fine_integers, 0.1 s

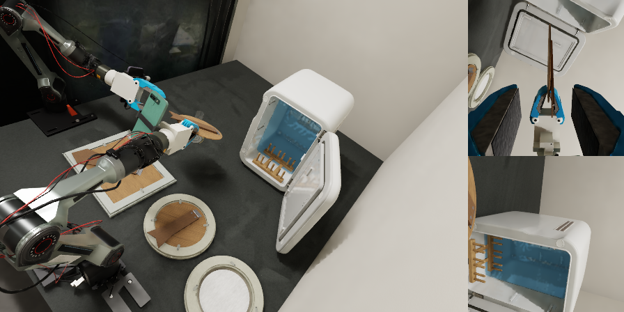R 331 -136 262, 77 49 -42, 36 22 91, 2. L 288 50 228, 53 -85 -1, 37 22 90, 49. Camera -44 -707 863, 52 50 -69, 83 -50 27
33146,-13555,26177,11060,19971,12872,247,28752,5030,22819,13822,7631,873,4947

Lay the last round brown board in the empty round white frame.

33140,-13561,25984,11064,19985,12802,0,32215,2473,22848,13825,7637,997,4968
